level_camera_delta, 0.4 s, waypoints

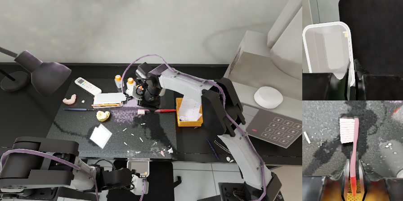R -12 644 407, -33 95 0, 2 1 100, 18. L -95 784 125, 62 76 18, -10 30 -95, 6. Camera 663, -2 81 58, 100 2 0

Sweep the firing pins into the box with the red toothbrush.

R499499501500499501499 L506497498500504497494
